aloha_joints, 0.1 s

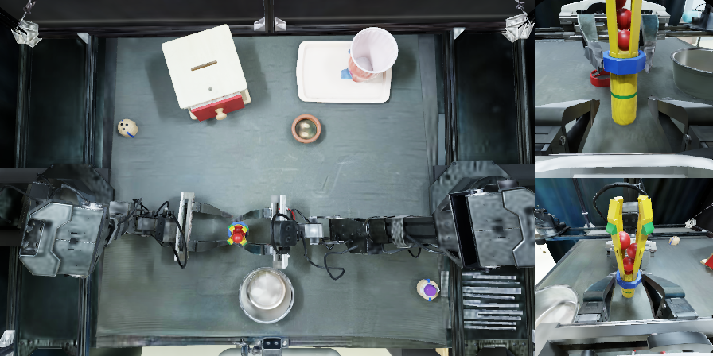R joints 8 28 35 8 -52 -3, -54 72 73, -3 98 -20, 100 3 -1, 41. L joints -11 34 67 -6 -96 -1, -51 99 39, -10 -99 -11, -99 10 0, 49. Camera 3 -6 849, 8 1 -100, 0 -100 -1
[-0.199, 0.597, 1.172, -0.100, -1.681, -0.015, 0.79, 0.134, 0.485, 0.603, 0.145, -0.904, -0.057, 0.66]

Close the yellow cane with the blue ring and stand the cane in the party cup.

[-0.196, 0.597, 1.123, -0.098, -1.635, -0.010, 0.80, 0.134, 0.446, 0.612, 0.153, -0.864, -0.065, 0.00]
